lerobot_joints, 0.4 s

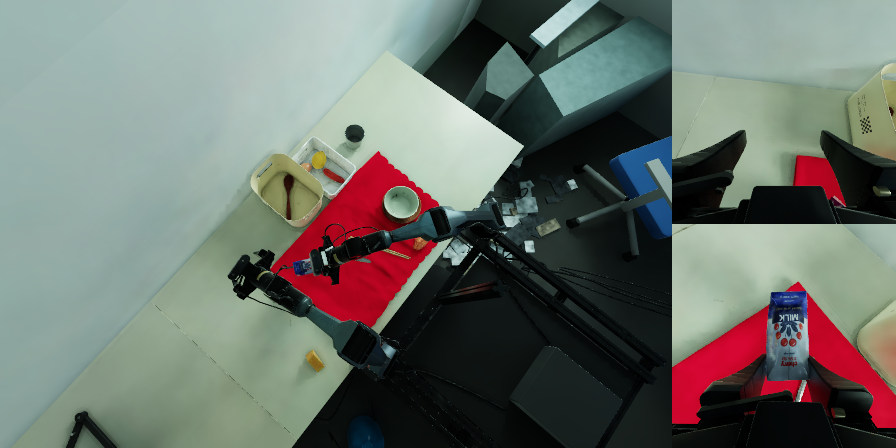R joints 56 141 -127 -4 51 6, 350 197 102, 33 40 -86, 79 -62 2, 47. L joints 7 109 -84 0 31 0, 505 363 202, 66 9 -74, 13 -99 -1, 100. Camera 195 311 1376, 16 -20 -97, -77 -64 1
{"right_j1.pos": 56.3, "right_j2.pos": 141.4, "right_j3.pos": -127.5, "right_j4.pos": -3.9, "right_j5.pos": 51.4, "right_j6.pos": 6.5, "right_grip.pos": 47, "left_j1.pos": 7.4, "left_j2.pos": 108.5, "left_j3.pos": -83.9, "left_j4.pos": 0.0, "left_j5.pos": 31.1, "left_j6.pos": -0.2, "left_grip.pos": 100}

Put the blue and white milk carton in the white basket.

{"right_j1.pos": 56.2, "right_j2.pos": 140.3, "right_j3.pos": -127.5, "right_j4.pos": -3.2, "right_j5.pos": 51.5, "right_j6.pos": 6.3, "right_grip.pos": 4, "left_j1.pos": 7.4, "left_j2.pos": 108.5, "left_j3.pos": -83.9, "left_j4.pos": 0.0, "left_j5.pos": 31.1, "left_j6.pos": -0.2, "left_grip.pos": 100}
